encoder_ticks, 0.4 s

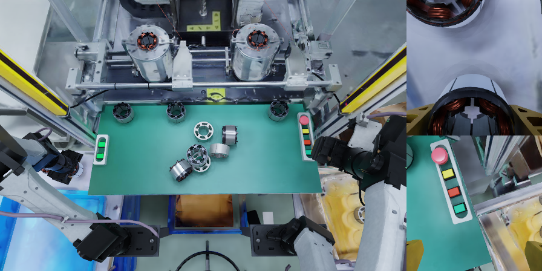R joints -33 58 44 -51 -6 -12, 208 -341 345, 42 -13 -90, -32 -95 -1, 86. L joints 46 140 61 -4 -3 -25, 239 498 43, 5 14 -99, 95 -31 0, 59. Camera 45 -3 944, 34 1 -94, -1 -100 -1
1673,2705,2545,1473,1979,1909,86,2576,3637,2740,2006,2015,1763,59

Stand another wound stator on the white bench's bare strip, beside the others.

1727,2679,2580,1447,2008,1966,86,2575,3660,2767,2033,1997,1753,19
